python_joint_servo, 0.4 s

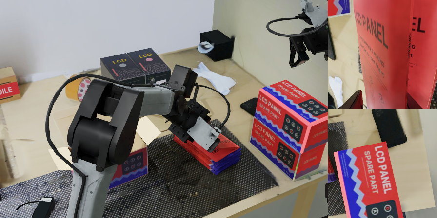R joints -13 77 97 -83 -5 -10, 277 -359 309, 46 -2 -89, -3 -100 1, 98. L joints -46 119 89 -21 14 111, 345 -109 100, 25 -61 -76, -21 73 -65, 33. Camera -398 276 779, 76 -28 -59, -35 -94 0
right.servo_j([-0.231, 1.345, 1.699, -1.448, -0.087, -0.178])
right.gripper.move(0.098)
left.servo_j([-0.810, 2.085, 1.557, -0.364, 0.243, 1.935])
left.gripper.move(0.033)

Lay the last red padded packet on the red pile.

left.servo_j([-0.812, 2.112, 1.650, -0.504, 0.132, 1.932])
left.gripper.move(0.034)
